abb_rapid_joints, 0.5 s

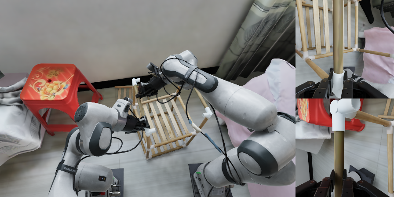R joints 24 -13 4 -129 58 116 -8, 377 72 557, -19 75 -64, 6 -64 -77, 18. L joints -13 -74 -18 -162 -52 107 -26, 190 44 569, 12 -61 -78, 17 -76 62, 21. Camera -110 50 1338, 52 -3 -86, -6 -100 -1
T_ROB_R: MoveAbsJ [24.4,-12.8,4.2,-128.9,57.6,116.3,-8.4], vmax, fine, tool0;
T_ROB_R: g_MoveTo 17.9;
T_ROB_L: MoveAbsJ [-12.7,-73.6,-18.3,-162.2,-52.2,106.7,-26.2], vmax, fine, tool0;
T_ROB_L: g_MoveTo 21.5;

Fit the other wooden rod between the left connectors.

T_ROB_R: MoveAbsJ [24.5,-13.9,4.4,-130.2,57.7,115.9,-8.5], vmax, fine, tool0;
T_ROB_R: g_MoveTo 0.0;
T_ROB_L: MoveAbsJ [-10.9,-72.5,-18.6,-161.9,-53.0,106.0,-24.8], vmax, fine, tool0;
T_ROB_L: g_MoveTo 0.1;
